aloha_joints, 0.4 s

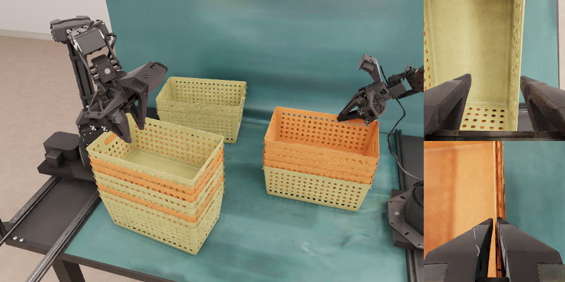R joints -62 -24 49 60 57 -89, 169 -213 202, -7 78 -62, 99 -1 -13, 2. L joints -47 -6 -9 13 99 -37, -210 205 338, 7 -23 -97, -99 12 -10, 40. Camera -789 -166 807, 75 26 -60, 30 -95 -4
[-0.825, -0.106, -0.149, 0.229, 1.724, -0.642, 0.58, -1.086, -0.424, 0.861, 1.050, 1.000, -1.554, 0.02]

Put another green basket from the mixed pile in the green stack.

[-0.861, -0.073, -0.199, 0.240, 1.742, -0.673, 0.58, -1.087, -0.423, 0.862, 1.051, 1.002, -1.554, 0.00]
